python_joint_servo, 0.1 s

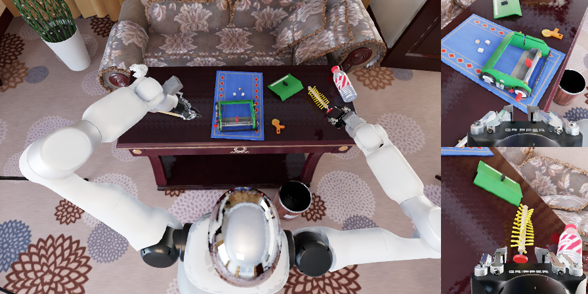R joints -121 -9 79 95 49 -19 -17, 631 -434 89, 80 15 -59, 53 -64 56, 46. L joints 88 56 -44 -101 -105 19 37, 517 164 171, 31 -49 -82, -85 -53 0, 23. Camera -84 43 1054, 46 2 -89, 6 -100 1
right.servo_j([-2.113, -0.164, 1.377, 1.661, 0.848, -0.326, -0.301])
right.gripper.move(0.046)
left.servo_j([1.539, 0.970, -0.761, -1.768, -1.829, 0.330, 0.640])
left.gripper.move(0.023)

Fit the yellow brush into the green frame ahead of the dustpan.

right.servo_j([-2.135, -0.161, 1.377, 1.638, 0.904, -0.320, -0.264])
left.gripper.move(0.024)
